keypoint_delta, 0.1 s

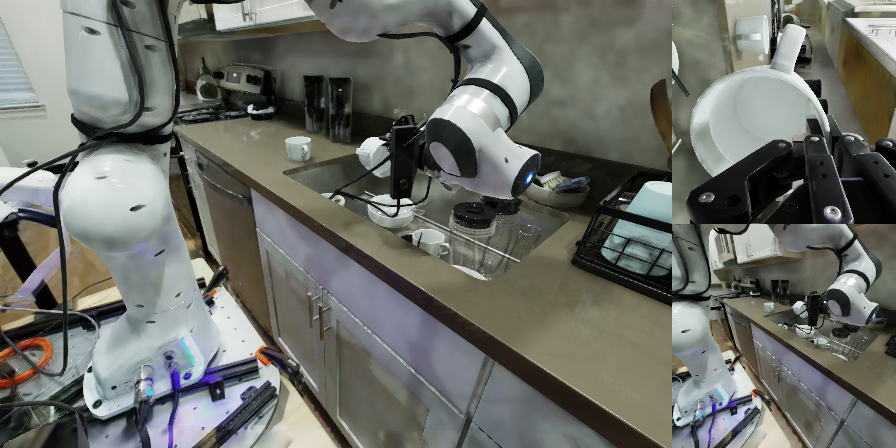R 114 179 715, -47 7 88, -3 -100 6, 8. Camera 337, 0 49 87, 100 1 0

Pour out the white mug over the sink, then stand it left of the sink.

R498502501500491500501506499
